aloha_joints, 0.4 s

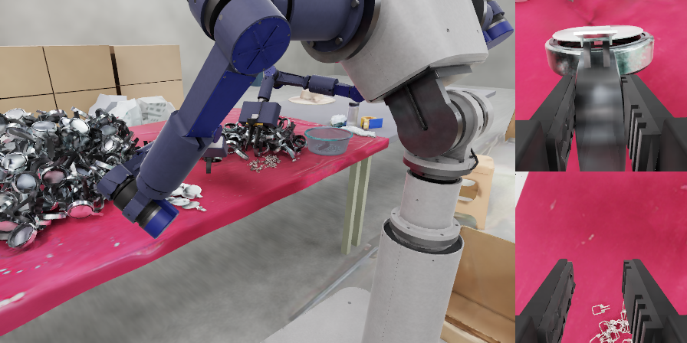R joints -8 93 65 -50 51 98 -85, 537 -30 134, -26 50 -82, 93 37 -6, 22. L joints 19 74 -30 -87 -23 44 -20, 587 126 91, 59 -51 -62, -65 -76 0, 17. Camera -404 652 483, 74 -56 -38, -60 -80 -1
[0.335, 1.287, -0.521, -1.515, -0.403, 0.762, -0.355, 0.21, -0.133, 1.622, 1.133, -0.878, 0.898, 1.713, -1.485, 0.26]

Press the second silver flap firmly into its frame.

[0.324, 1.522, -0.647, -1.201, 0.003, 0.835, -0.706, 0.00, -0.134, 1.622, 1.133, -0.878, 0.898, 1.713, -1.485, 0.25]
